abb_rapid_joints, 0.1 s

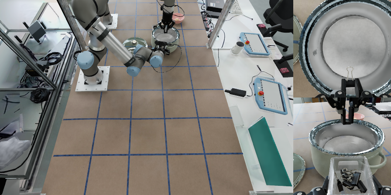R joints 68 -75 121 -120 -28 -109, 549 -188 148, 20 87 -46, 97 -22 0, 64. L joints -114 -120 -71 -78 90 -120, 585 -37 193, -1 0 -100, 100 10 -1, 18. Camera 429 -1113 1015, 0 48 -88, 100 0 0
T_ROB_R: MoveAbsJ [68.5,-75.1,121.1,-119.9,-27.8,-108.7], vmax, fine, tool0;
T_ROB_R: g_MoveTo 64.0;
T_ROB_L: MoveAbsJ [-114.5,-120.4,-71.0,-78.0,90.3,-120.5], vmax, fine, tool0;
T_ROB_L: g_MoveTo 18.3;

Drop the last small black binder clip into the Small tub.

T_ROB_R: g_MoveTo 24.2;
T_ROB_L: MoveAbsJ [-114.6,-120.0,-70.8,-78.3,90.2,-120.6], vmax, fine, tool0;
T_ROB_L: g_MoveTo 0.0;
